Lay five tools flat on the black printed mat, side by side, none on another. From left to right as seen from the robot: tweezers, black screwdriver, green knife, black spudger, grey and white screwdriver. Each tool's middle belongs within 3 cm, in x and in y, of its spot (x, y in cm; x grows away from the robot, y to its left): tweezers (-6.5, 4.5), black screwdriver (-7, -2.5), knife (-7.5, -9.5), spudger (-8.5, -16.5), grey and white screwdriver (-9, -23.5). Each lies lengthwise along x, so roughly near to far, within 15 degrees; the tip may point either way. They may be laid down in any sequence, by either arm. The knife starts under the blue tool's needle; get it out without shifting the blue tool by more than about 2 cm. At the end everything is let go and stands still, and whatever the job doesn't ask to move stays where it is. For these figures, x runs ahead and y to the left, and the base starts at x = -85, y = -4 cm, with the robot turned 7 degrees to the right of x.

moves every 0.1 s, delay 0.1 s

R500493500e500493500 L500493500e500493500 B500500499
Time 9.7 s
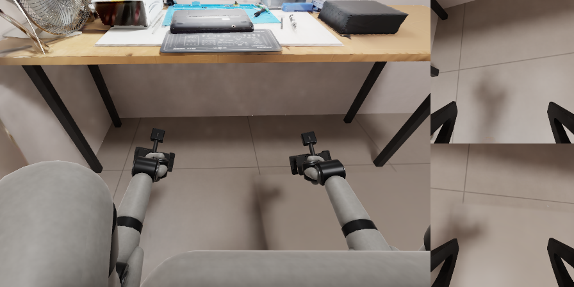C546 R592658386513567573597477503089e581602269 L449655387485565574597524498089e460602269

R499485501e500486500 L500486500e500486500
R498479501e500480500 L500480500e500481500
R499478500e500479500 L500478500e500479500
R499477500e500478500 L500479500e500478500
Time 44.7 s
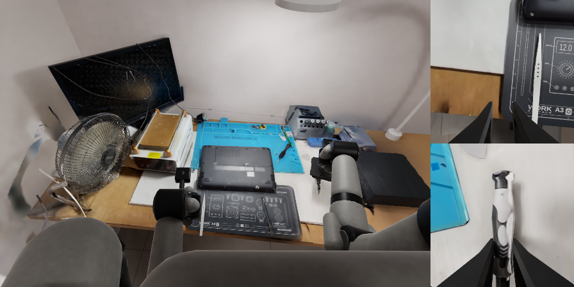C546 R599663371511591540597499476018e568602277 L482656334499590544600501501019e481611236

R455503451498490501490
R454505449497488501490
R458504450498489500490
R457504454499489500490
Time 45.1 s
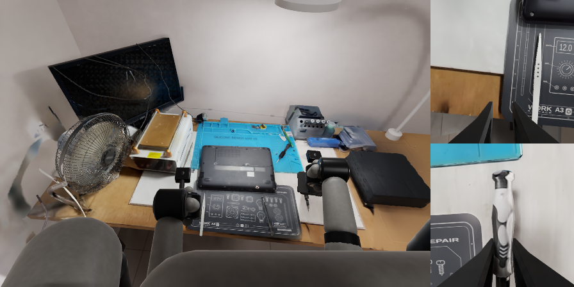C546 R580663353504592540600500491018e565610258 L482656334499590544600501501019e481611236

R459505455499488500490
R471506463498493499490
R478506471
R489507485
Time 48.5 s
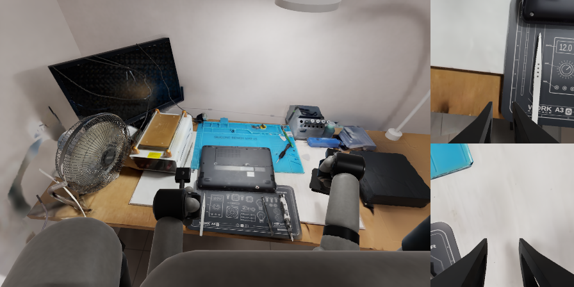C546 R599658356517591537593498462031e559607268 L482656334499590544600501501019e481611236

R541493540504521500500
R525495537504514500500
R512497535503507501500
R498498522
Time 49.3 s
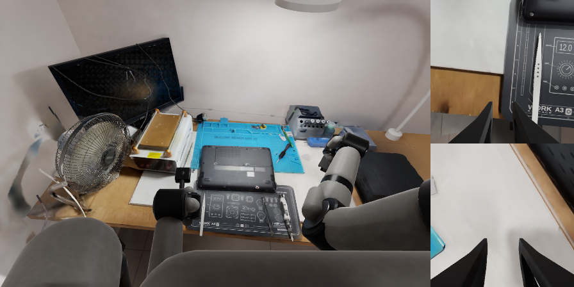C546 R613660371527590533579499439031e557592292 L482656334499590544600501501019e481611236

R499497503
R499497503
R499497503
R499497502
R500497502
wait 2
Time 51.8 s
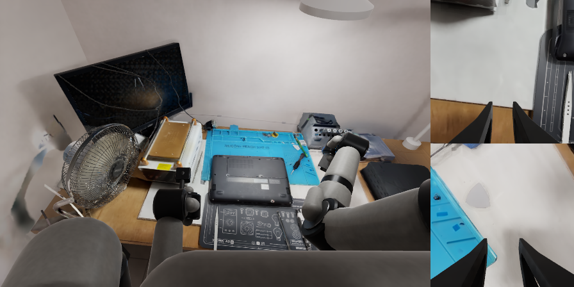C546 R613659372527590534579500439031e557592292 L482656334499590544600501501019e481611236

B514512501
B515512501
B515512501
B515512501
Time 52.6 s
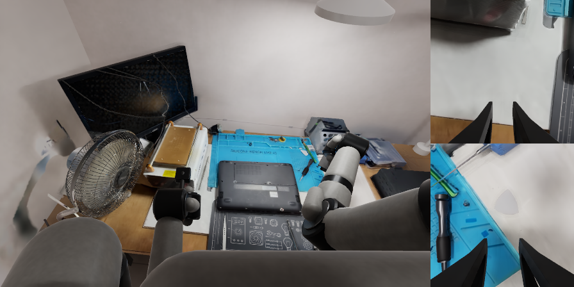C546 R613659372527590534579500439031e557592292 L482656334499590544600501501019e482611236

B515511501
B514511501
B514512501
B514512501
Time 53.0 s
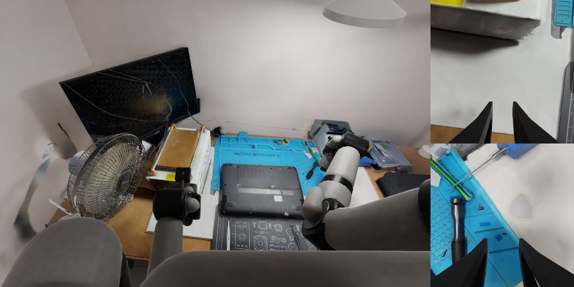C546 R613659372527590534579500439031e557592292 L482656334499590544600501501019e481611236

B515512500
B515512501
B515512501
B515512501
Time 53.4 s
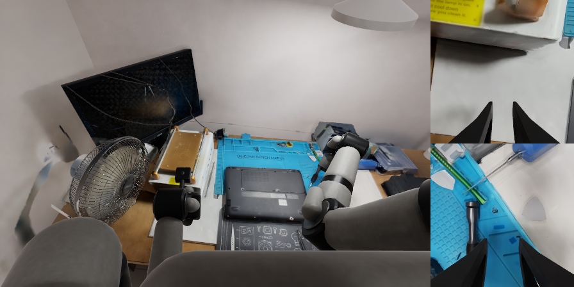C546 R613659372527590534579500439031e557592292 L482656334499590544600501501019e482611236

B515512501
B511508500
B507505500
hold
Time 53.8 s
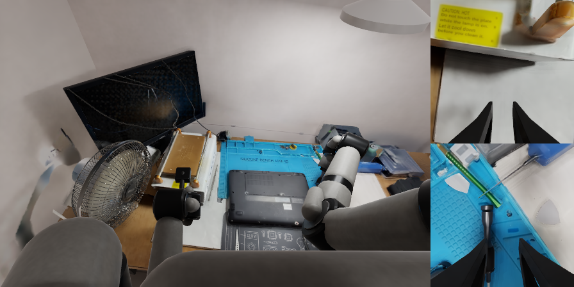C546 R613659372527590534579500439031e557592291 L482656334499590544600501501019e482611236

hold
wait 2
R499499505
R498499511
R498505516500499500500
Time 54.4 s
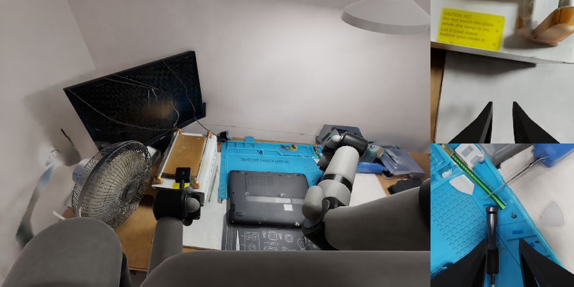C546 R611660374526590535580500440031e558590294 L482656334499590544600501501019e481611236

R501511517
R503512508e508481515
R504507502e503486510
R502501502
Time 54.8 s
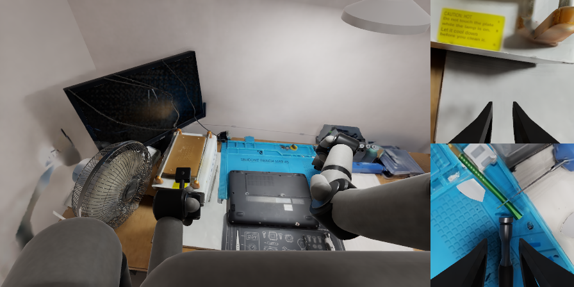C546 R612665378526590534580500440031e561586298 L482656334499590544600501501019e481611236

R498499503
hold
hold
hold
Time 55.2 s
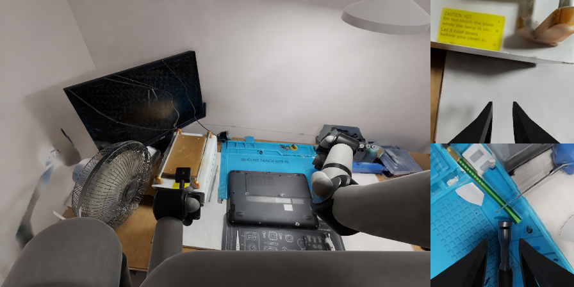C546 R612665378526590535580500440031e561584299 L482656334499590544600501501019e481611236

hold
R501501499
R501505498
R500506498
R501506497
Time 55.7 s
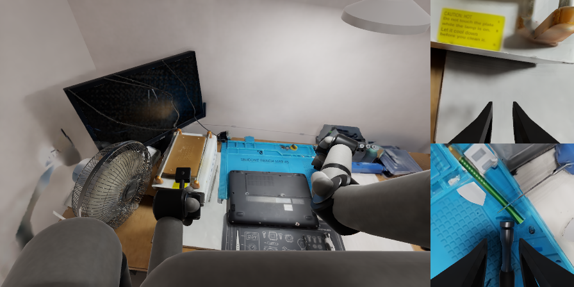C546 R611667378526590535580500440031e562584299 L482656334499590544600501501019e481611236

R504504498
R504504498e502491505
R503505498e503490506
R500504502
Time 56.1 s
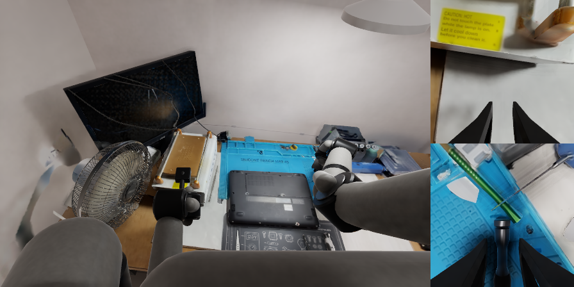C546 R613669377527590534580499439031e563583300 L482656334499590544600501501019e481611236

R497503503
R502501500
R505500499
R503501499
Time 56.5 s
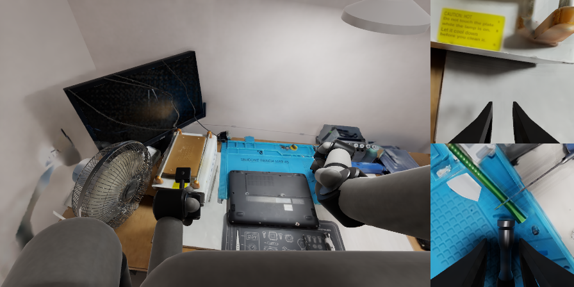C546 R611671378526590535580500440031e564581301 L482656334499590544600501501019e481611236

R501502500e505492504
R500500500
R500500500500500500500
hold
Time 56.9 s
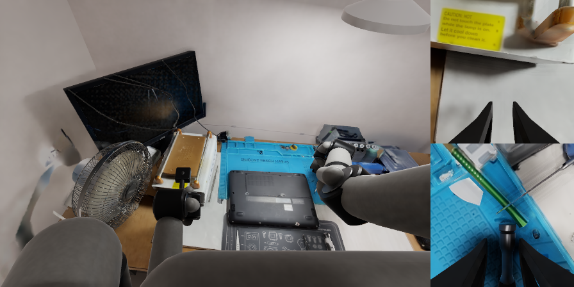C546 R611671379525590535580501441031e565580301 L482656334499590544600501501019e481611236

hold
hold
R501499499500500500469
R500499499500500500469
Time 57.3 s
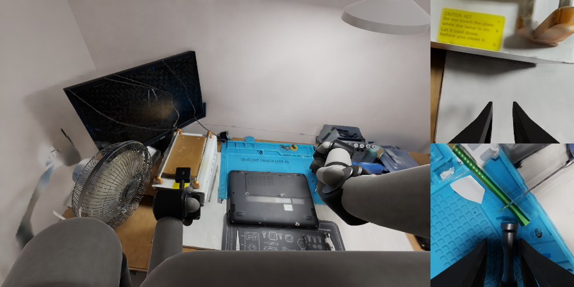C546 R611671379525590536581501441016e565580301 L482656334499590544600501501019e481611236

R500499499499500500484
R501499499500500500486
R500499499500500500486
R500499499500500500486
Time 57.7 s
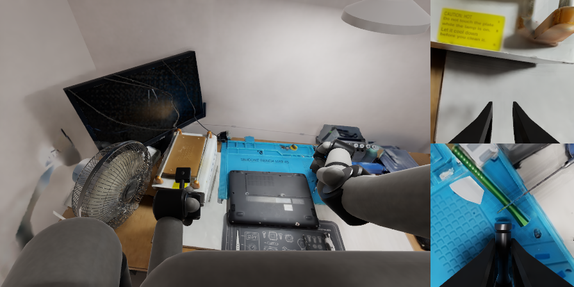C546 R612671379526590536580500440015e565581301 L482656334499590544600501501019e481611236

R498499500
hold
hold
hold
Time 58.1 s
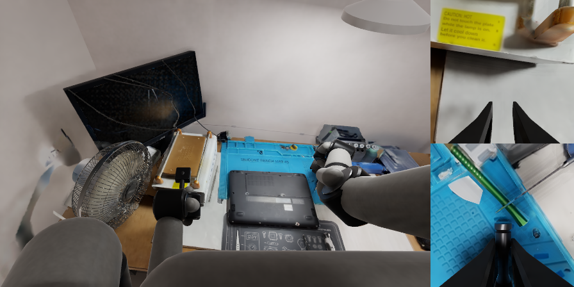C546 R611671379526590536581500441015e565581301 L482656334499590544600501501019e481611236

hold
hold
R500491500
R500483500
R496474498
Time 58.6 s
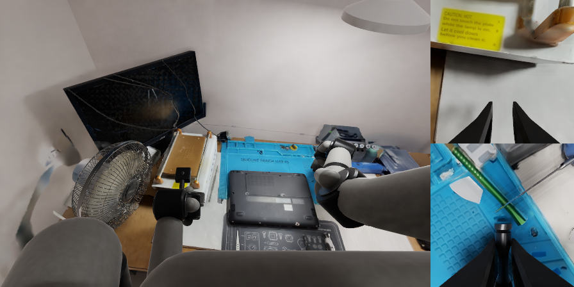C546 R612667379526590535581500441015e560583300 L482656334499590544600501501019e481611236

R491470495
R474482478500493502490
R457494465501487504490
R447510447499486506490
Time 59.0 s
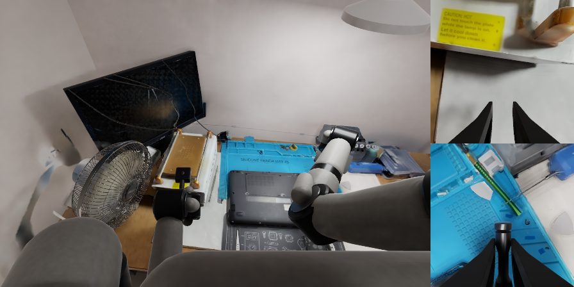C546 R604654374522588542586502450015e548591290 L482656334499590544600501501019e481611236

R449517437497486505490
R473513458497492503490
R497509480
R505499498
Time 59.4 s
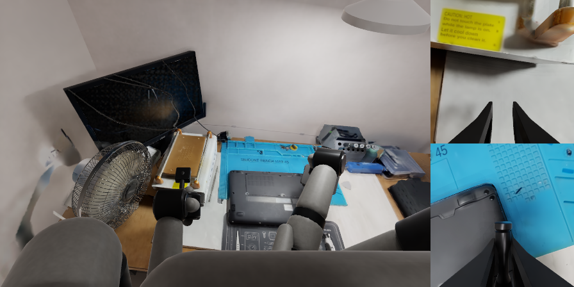C546 R590660358512591540592506460015e541603273 L482656334499590544600501501019e481611236

R501498503
R501498502
R501498502
R500498502
R500498502
R500498501
hold
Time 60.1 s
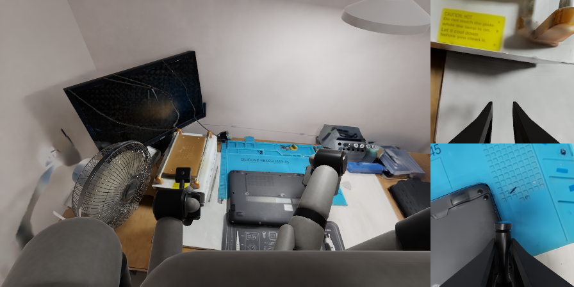C546 R591659358512591540592505461015e541603273 L482656334499590544600501501019e481611236

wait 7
Re499499499
R501498501501500499490e502501497
R501497502502500499490e507504494
R502497500503499499490e512506490
R504496499503498499490e516508487
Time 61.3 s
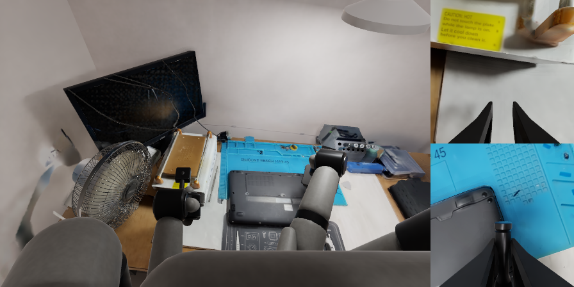C546 R590658359511589544592507462015e544605271 L482656334499590544600501501019e481611236

R503496498502498499490e520508486
R500496497502497499490e523508485
R497495496502495500490e525507483
R495496493500494500490e526506483
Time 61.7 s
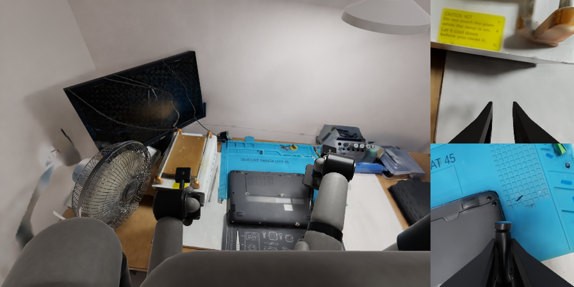C546 R589657359508587548594509468015e552608265 L482656334499590544600501501019e481611236

R494496491499494500490e527505483
R490496491499493500490e527503483
R490497488499492500490e527502483
R488498486498492501490e525501484
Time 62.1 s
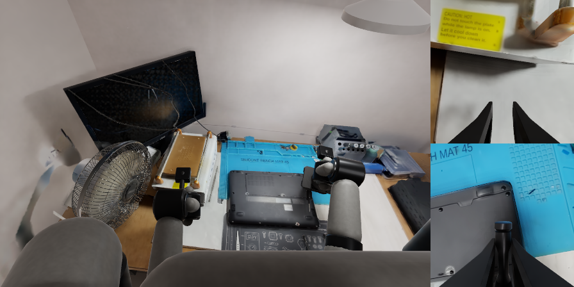C546 R584656357502588548597511478015e563610259 L482656334499590544600501501019e481611236

R489498484497493501490e523499486
R489498485497493500490e520498488
R492498487497494500490e517498490
R494499489497496500490e513498493
